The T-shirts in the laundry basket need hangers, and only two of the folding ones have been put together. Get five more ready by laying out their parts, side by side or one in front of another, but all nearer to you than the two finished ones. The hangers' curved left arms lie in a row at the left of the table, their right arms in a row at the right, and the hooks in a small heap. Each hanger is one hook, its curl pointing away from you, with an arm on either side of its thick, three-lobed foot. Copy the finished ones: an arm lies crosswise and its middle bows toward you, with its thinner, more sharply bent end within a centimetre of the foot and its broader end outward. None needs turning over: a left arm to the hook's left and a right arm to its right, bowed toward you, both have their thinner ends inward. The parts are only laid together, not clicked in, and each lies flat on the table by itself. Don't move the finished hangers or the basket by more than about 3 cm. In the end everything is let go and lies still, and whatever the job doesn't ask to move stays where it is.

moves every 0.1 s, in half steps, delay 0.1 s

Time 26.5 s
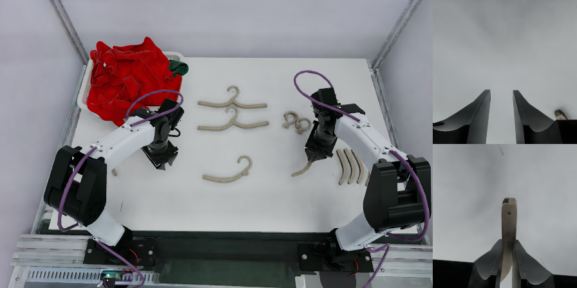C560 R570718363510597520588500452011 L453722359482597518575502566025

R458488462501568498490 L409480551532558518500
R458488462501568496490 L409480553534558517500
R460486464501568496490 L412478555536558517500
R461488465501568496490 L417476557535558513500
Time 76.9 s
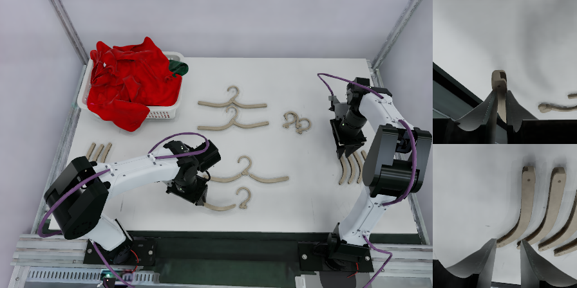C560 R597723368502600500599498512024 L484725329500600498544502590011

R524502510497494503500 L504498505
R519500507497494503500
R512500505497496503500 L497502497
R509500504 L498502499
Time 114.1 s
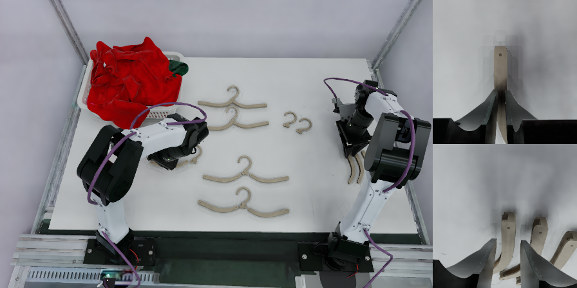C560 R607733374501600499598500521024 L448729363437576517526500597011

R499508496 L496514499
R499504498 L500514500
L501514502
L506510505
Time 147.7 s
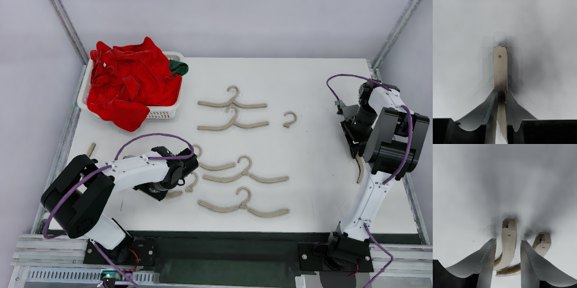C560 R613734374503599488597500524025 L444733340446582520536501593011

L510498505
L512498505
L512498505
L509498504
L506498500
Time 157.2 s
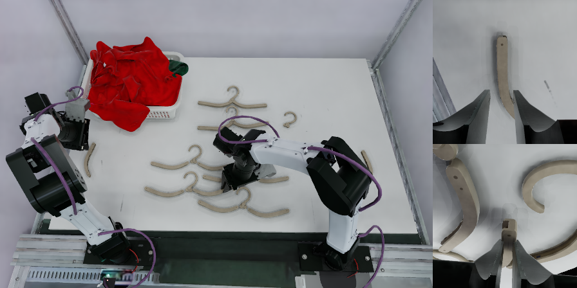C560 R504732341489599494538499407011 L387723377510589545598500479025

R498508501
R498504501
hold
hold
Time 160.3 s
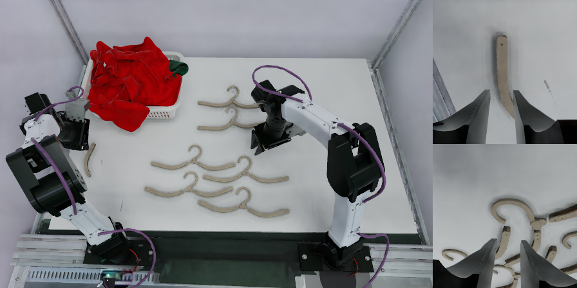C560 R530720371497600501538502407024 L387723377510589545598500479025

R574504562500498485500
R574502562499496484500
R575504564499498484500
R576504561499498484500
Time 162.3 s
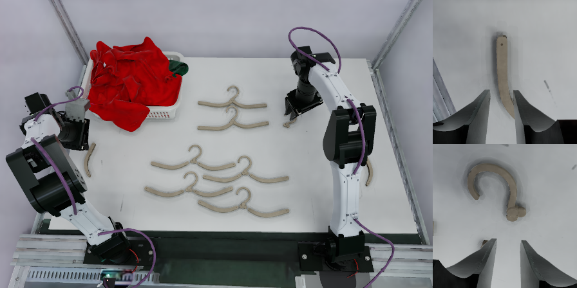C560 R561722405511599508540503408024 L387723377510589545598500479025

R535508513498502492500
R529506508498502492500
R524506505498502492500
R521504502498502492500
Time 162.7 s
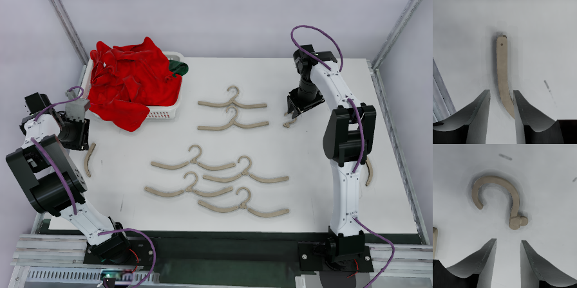C560 R563723407512599508540502408024 L387723377510589545598500479025

R520504503498502494500
R520504503498502494500
R520504503498504494500
R518504503498504494500
R515504502
R508504500
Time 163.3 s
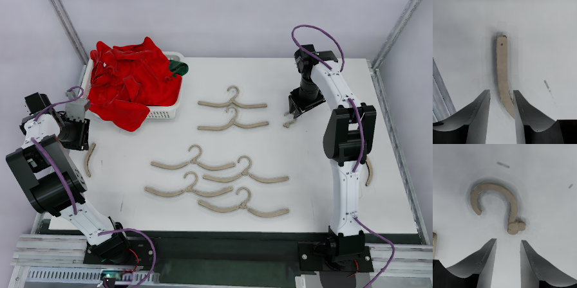C560 R565723407514599508540501408024 L387723377510589545598500479025

hold
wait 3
R498516499
R498530499
R497540497
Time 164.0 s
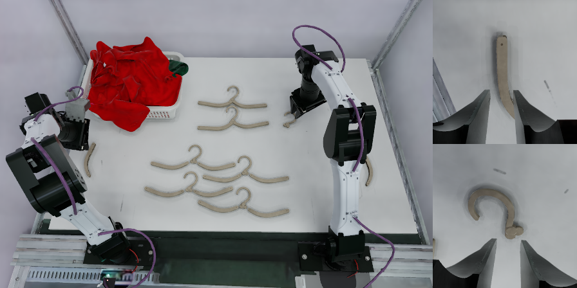C560 R566723407515599507539500408024 L387723377510589545598500479025

R496536501
R496528509
R497524511
R496520509
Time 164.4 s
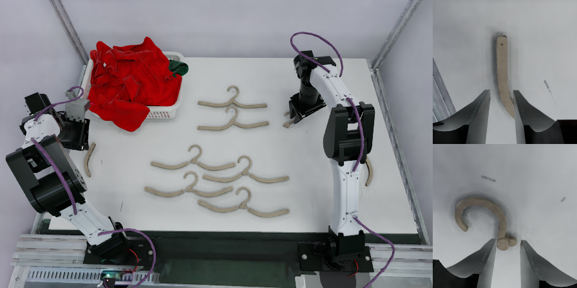C560 R566729406516599504539498408024 L387723377510589545598500479025

R496516507
R497510505
R497510503
R496510501
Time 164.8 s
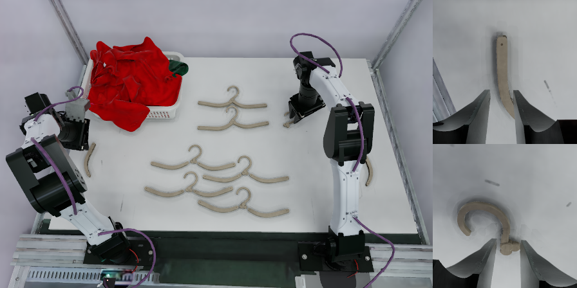C560 R566730406516599506539499408024 L387723377510589545598500479025

R497514503
R497518503
R497516503
R496518501
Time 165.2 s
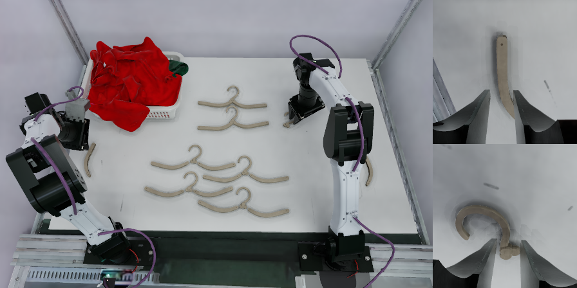C560 R566731406516599506539499408024 L387723377510589545598500479025

R497518503
R496516501
R497510503
R498508501
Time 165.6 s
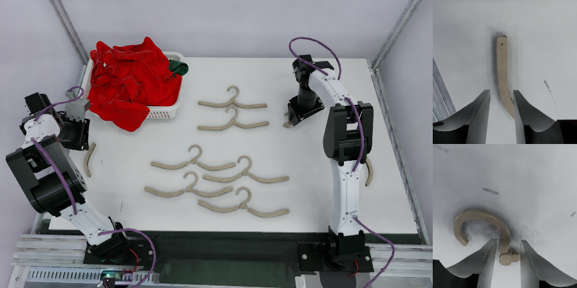C560 R566733407515599506539499408024 L387723377510589545598500479025

R498506501
R498506499
R498506499
R498506499
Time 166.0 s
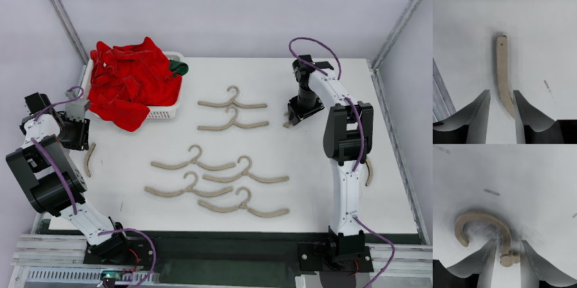C560 R566733407515599506539500408024 L387723377510589545598500479025

hold
hold
hold
hold
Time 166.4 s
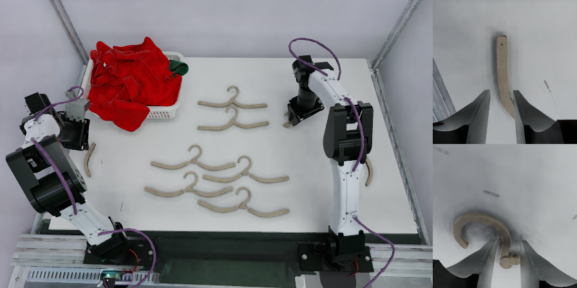C560 R566734407515599506539500408024 L387723377510589545598500479025

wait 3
R498500501498498501476 L500524500
R498498501498498501476 L499548498
R498470501500498500485 L499552498
R499440502501500502493 L501556496
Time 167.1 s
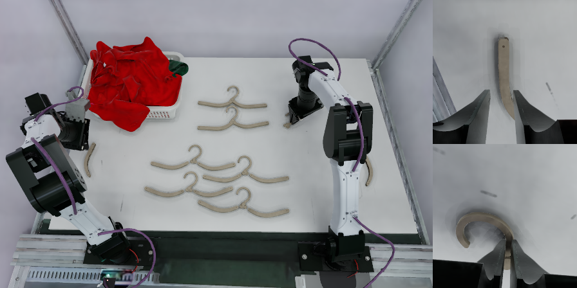C560 R566734406516599506539499408008 L387725377510589545598500479025

R498430501501500502493 L500538500
R492420494501496502493 L497522503
R481426478498494501493 L498516501
R462446463496488499493 L501516498
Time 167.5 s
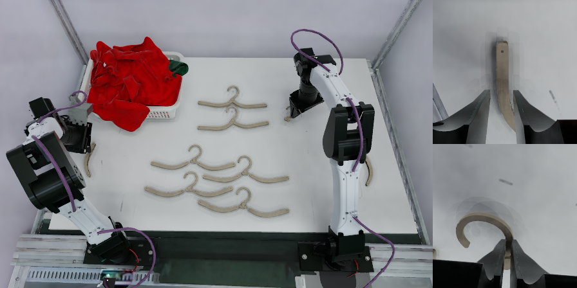C560 R566728409515598508539502408008 L387729377510589545598499479025

R444458456498482501493 L503518495
R426464453501478502493 L503524495
R422464452504476501493 L503530495
R424458461509478504493 L501528498
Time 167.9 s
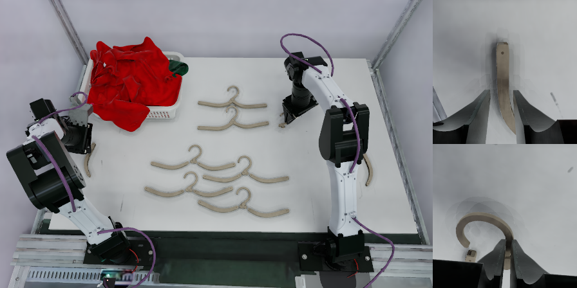C560 R559728401516599502546494411008 L387730377510589545598500479025

R427458469512478505493 L500524500
R429460470514478504493 L499514502
R427464471512478505493 L499508502
R426466467512478505493 L500506500
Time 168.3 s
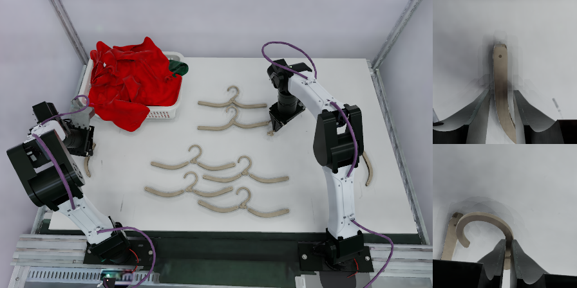C560 R549728395516599503554494416008 L387733376510589545598499479025

R425468470512478505493 L502504499
R427474469512478505493 L501506498
R430478474512480505493 L501504498
R447476484512486505493
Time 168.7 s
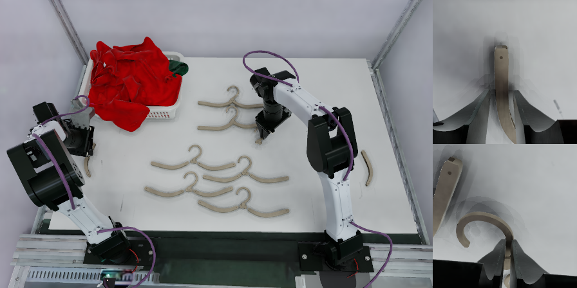C560 R537730388515599505564494424008 L387733377510589545598500479025

R457476487512488505493
R464476492512490505493
R468476490510492505493
R474478497510494505493
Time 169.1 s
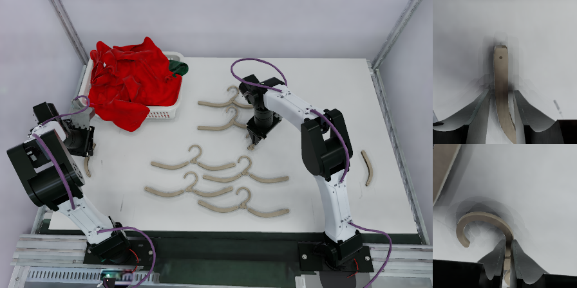C560 R531732385514599506569494427008 L387734376510589545598500479025

R482478503510496505493
R489482505510498505493
R493486506510498505493
R493486504509498504493
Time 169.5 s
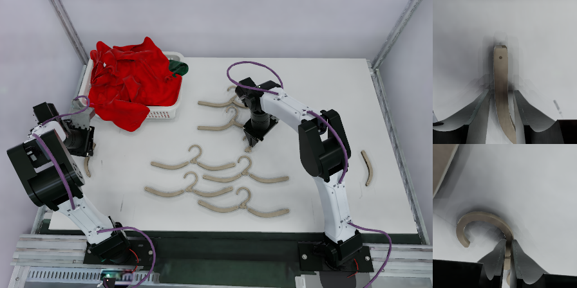C560 R529734384514599507570495429008 L387734376510589545598500479025

R493490504507498504493
R493494504507498504493
R493494504507498502493
R493494504507498502493
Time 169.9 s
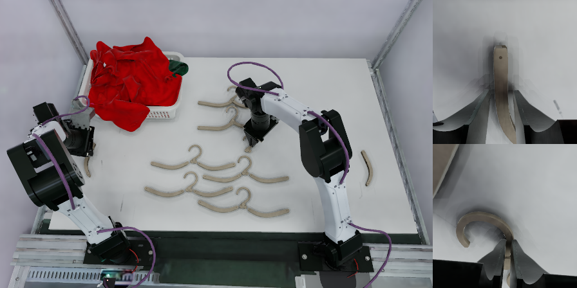C560 R529734384513599508570497429008 L387734376510589545598500479025

R493492504
R493492504
R493492504
R493492504
R495492504
R495492504
R495492504505500503527 L500500500500500500475
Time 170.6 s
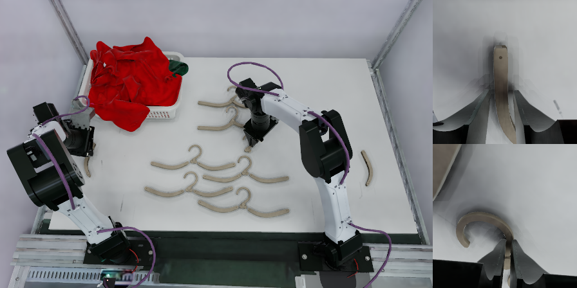C560 R528734384513599509570498429008 L387734376510589545598500479025

R495492504503500503527 L500500500500500500475
R496492501502500501524 L500500500500500500485
R496492501 L500500500500500500490
R499492498 L500500500500500500490
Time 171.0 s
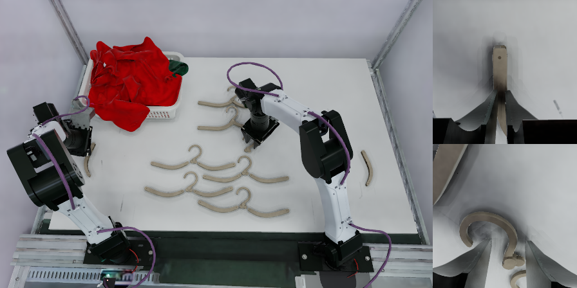C560 R528734385512599511571499429033 L387734376510589545598500479011

R501492498 L500500500500500500490
R504492499
R504458499 L500466500
R506422498 L500430500
R514404498500496500500 L512410499500496500490
R526400497501494502500 L519392501502490501490
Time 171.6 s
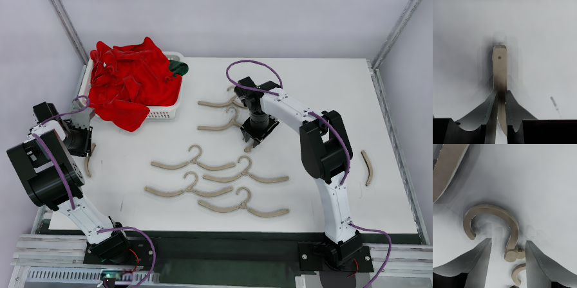C560 R527732385512599511571499429033 L388733376511589544598498479011

R556430486500486500491 L545404497506480505490
R581462479497478497491 L566426491503470503490
R602488479496472495493 L581452485499464502490
R606502484497468497500 L585472476496458499490
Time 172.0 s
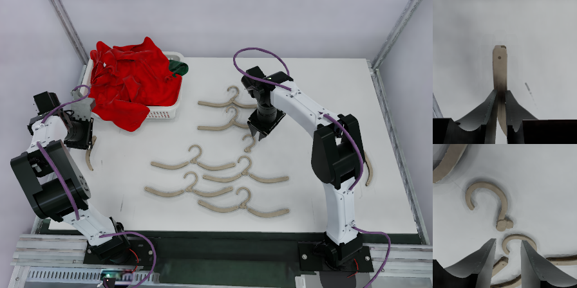C560 R533719383511598513574501433025 L395721376508588546599500484011

R596504493500464500500 L576480476496452499490
R589500497504462501500 L574476481498450501490
R585498498505462503500 L571472486501448502490
R587496498507462502500 L571470488501446504490
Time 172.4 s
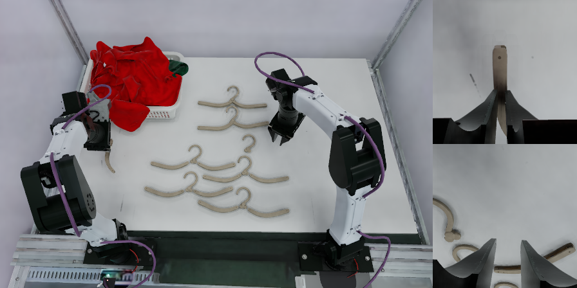C560 R549720379512599512582498442025 L410720373503590543600498498011

R587498500507460502500 L569472488501446504490
R589500499507460502500 L568476484499446502490
R587500500505460503500 L568478483499444502490
R587502500504460501500 L566476483499444502490
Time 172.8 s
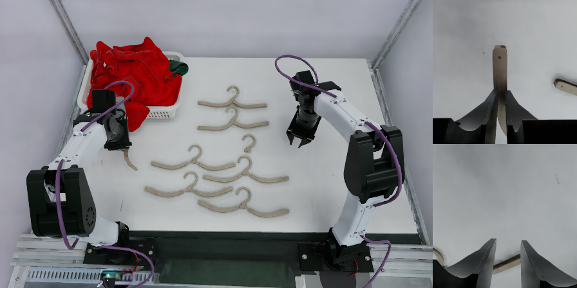C560 R563719377510598515589498454025 L424718372496591541599498515011

R587502500506460500500 L566470489501444504490
R589502497506460500500 L566466498503444503490
R588500495507458502500 L565462508505444503490
R589500499507458502500 L565468510503444503490
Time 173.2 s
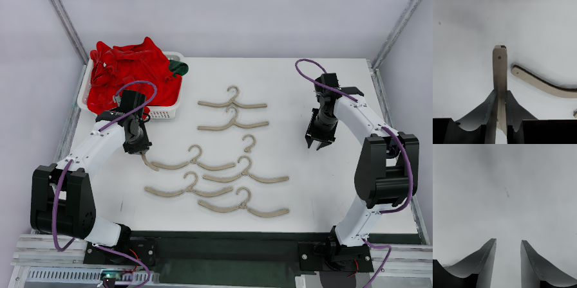C560 R577719375508598517594498466025 L438717369489592537595498533011

R589502499507458502500 L565474508501444504490
R589502497507458502500 L566474506502444506490
R588504495507458502500 L565472508502444506490
R588504495507458502500 L564472506502446506490
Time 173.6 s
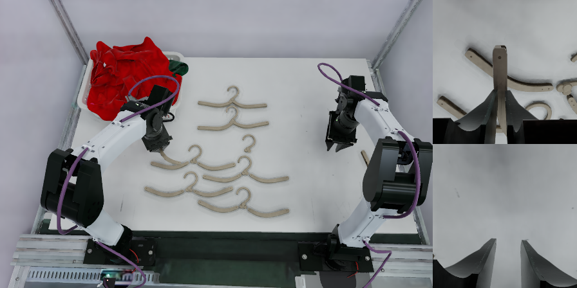C560 R591719373505598518598499480025 L452716370483593532587498550011

R589508497507458502500 L563470509502446506490
R589512497507458502500 L560472508502446506490
R589516497507456502500 L563476509502448506490
R587520498507456502500 L561478509502448508490
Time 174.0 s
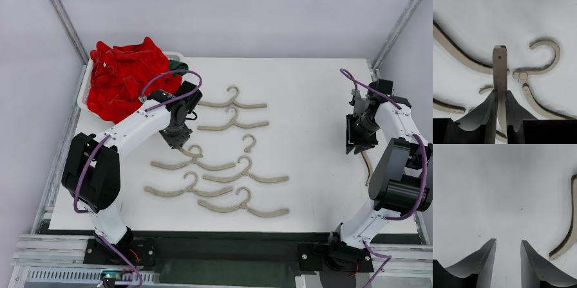C560 R603719370503598520600499492025 L465714372479594527577498564011

R587524498505456503500 L560482508500450508490
R587528500506456505500 L560482508500452508490
R562524507506466505500 L530482504501462510490
R535514515506474505500 L526482503501464510490
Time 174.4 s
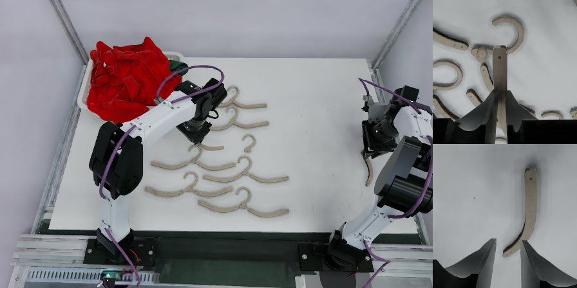C560 R618721367499598520600499508025 L481714375476595521561498579011

R512508521507480504500 L518482499501468510490
R505506524506486505500 L526480503500470508490
R502508520506490505500 L516484499500478508490
R502508520504492505500 L509484495498480509490
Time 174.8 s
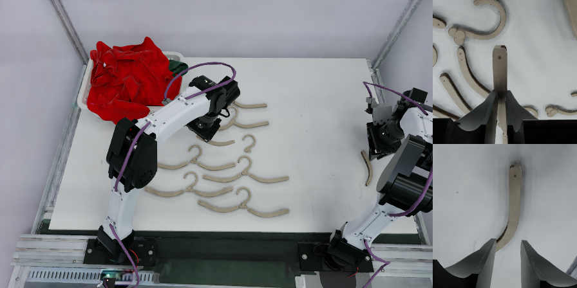C560 R621722367498598521599499515025 L487714377473595518550498586011

R500510515504494505500 L505484494498482509490
R501506510 L507482496500482508490
R502502506 L509484493500486506490
L506486492498486507490
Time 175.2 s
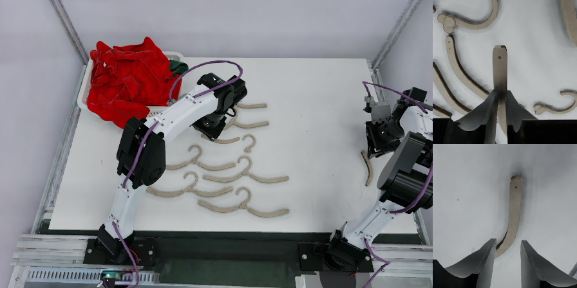C560 R621723369495597522598501518025 L491714378471594516544498590011

L504484493498488507490
R504500499 L503484495498488507490
R504500499 L502486493498488507490
R504500499 L497486490498492507490
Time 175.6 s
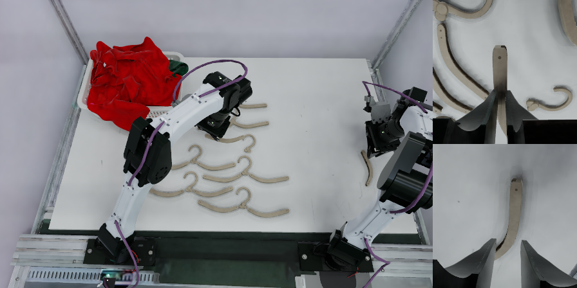C560 R621723369494597523598501519025 L494714378471595514540498592011

L491486490498494507490
L487484489498496509490
L485484492500496508490
L485484492500496508490
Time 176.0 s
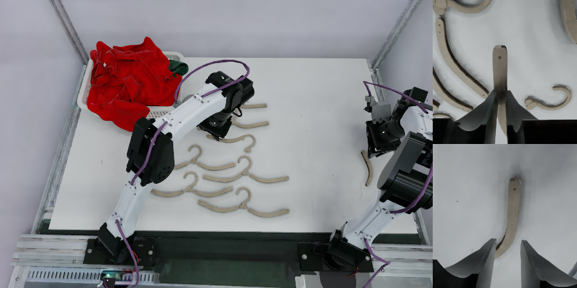C560 R621723369494597523598501518025 L495714378471595513538499593011

L488486493500498506490
L488486495500498506490
L489488499
L492494500
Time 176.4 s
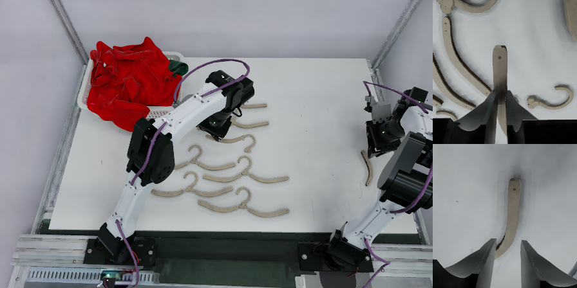C560 R621723369494597523598501518025 L494713377470595512537500593011

L492500500
L494502502
L499502502
hold
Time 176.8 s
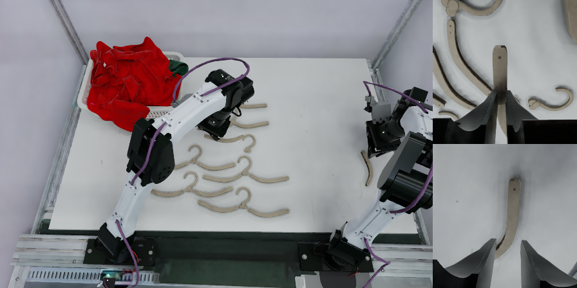C560 R621723369494597523598501518025 L493712377468594512536501593011

hold
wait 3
R502524499499502498500 L506522498506502513490
R504546499499504498500 L510540499510502526490
R504552499 L508560500509502524490
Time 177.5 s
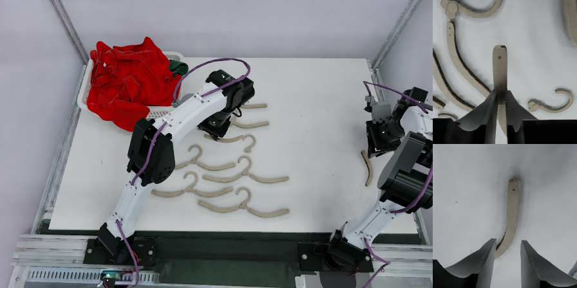C560 R621723370495597524598501518025 L493713377465593513537500593011

R500552494 L504570501507500517490
R498532494 L493566506506496507490
R499516496 L491558513508496500490
R498510494 L497544520509496495490
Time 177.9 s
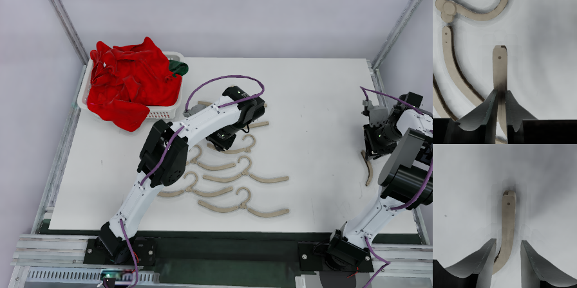C560 R622729370495597523598500517025 L495724374456588514539505592011

R495510491 L502530520509496493490
R495510489 L504518520509496493490
R495516489 L499510517507496496490
R498518494 L493508512
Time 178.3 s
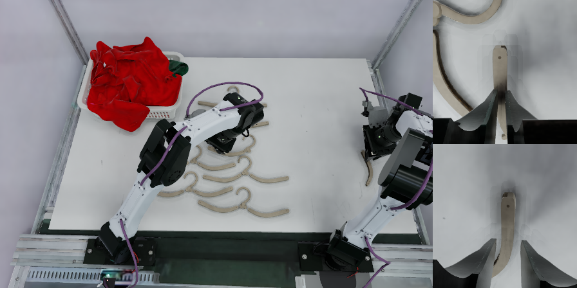C560 R622730370496597523599500517025 L496730375457589516539502592011

R500518500 L493504510
R502518501 L492502509
R501514502 L491502507
R500510500 L490502507
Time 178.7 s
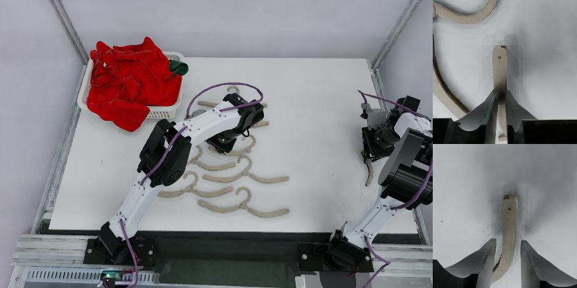C560 R621732369496597523599500517025 L496730376457589517539501592011

R500506500 L491508507
R500504500 L493510506
R499504498 L497508505
R499504498 L501510504
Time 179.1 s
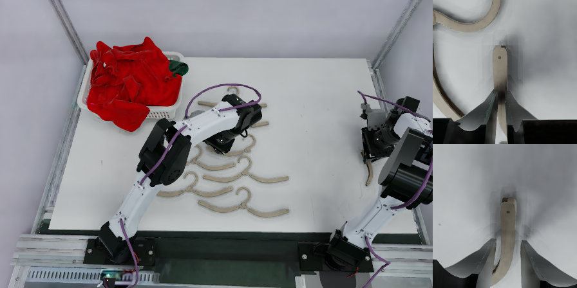C560 R622733369496597524599500517025 L495732376456588516538501593011

L503510503
L503508503
L502504501
hold
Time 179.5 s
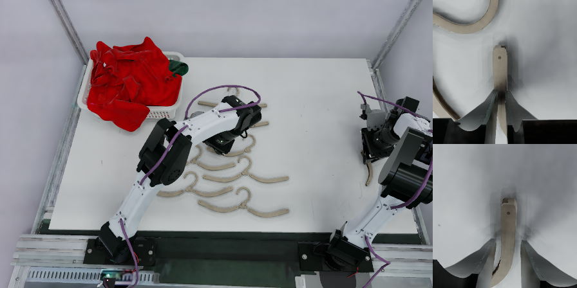C560 R622733369496597523599500517025 L495733376457589517538501593011

hold
hold
R500500500500500500475 L500500500500500500524
R500500500500500500475 L500500500500500500524
